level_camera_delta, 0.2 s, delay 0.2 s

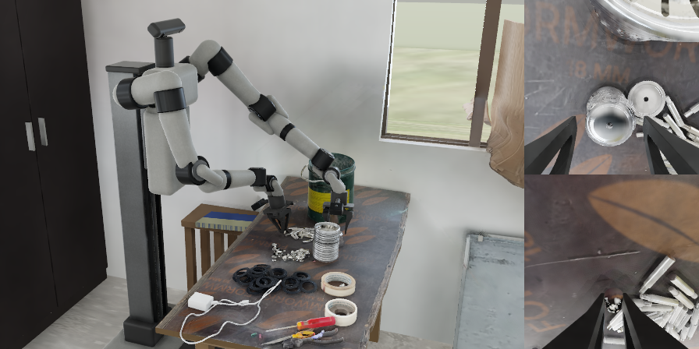R 73 900 1896, 20 98 -5, 60 -8 79, 14. L 256 868 1823, -4 98 -21, -98 1 21, 55. Camera 924, 0 34 94, 100 0 0

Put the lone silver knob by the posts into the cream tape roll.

R500475497499500500486 L499480509501499500501
